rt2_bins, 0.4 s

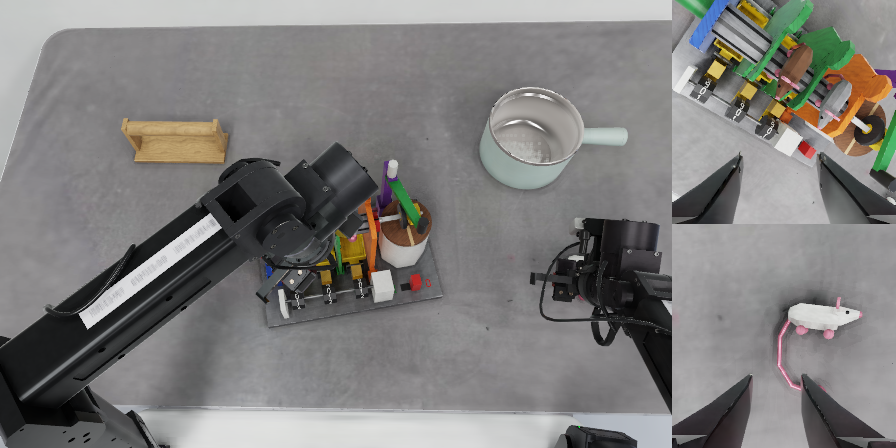R 274 -341 52, 40 -5 -91, -11 -99 1, 27. L 255 42 234, 30 -11 -95, 70 -65 29, 41. Camera -1 2 866, 41 4 -91, 2 -100 -3

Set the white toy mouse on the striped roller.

0 128 128 128 128 128 128 177 125 127 141 94 166 149 136
